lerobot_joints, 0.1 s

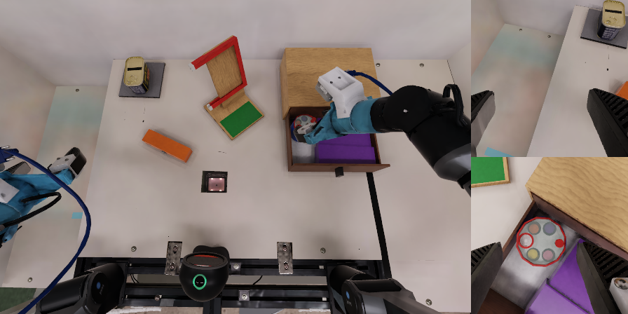R joints 1 91 -62 19 45 -41, 372 -216 99, 36 25 -90, 55 -84 -1, 74. L joints 16 46 -29 0 27 1, 255 366 157, 73 22 -65, 29 -96 0, 93. Camera 142 -26 585, 28 1 -96, 0 -100 -1
{"right_j1.pos": 1.2, "right_j2.pos": 91.2, "right_j3.pos": -62.4, "right_j4.pos": 19.0, "right_j5.pos": 44.5, "right_j6.pos": -41.3, "right_grip.pos": 79, "left_j1.pos": 15.6, "left_j2.pos": 46.3, "left_j3.pos": -28.8, "left_j4.pos": 0.1, "left_j5.pos": 27.4, "left_j6.pos": 0.7, "left_grip.pos": 99}

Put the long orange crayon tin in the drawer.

{"right_j1.pos": 6.6, "right_j2.pos": 90.6, "right_j3.pos": -64.5, "right_j4.pos": 17.5, "right_j5.pos": 46.1, "right_j6.pos": -37.3, "right_grip.pos": 68, "left_j1.pos": 15.6, "left_j2.pos": 46.3, "left_j3.pos": -28.8, "left_j4.pos": 0.1, "left_j5.pos": 27.4, "left_j6.pos": 0.7, "left_grip.pos": 99}
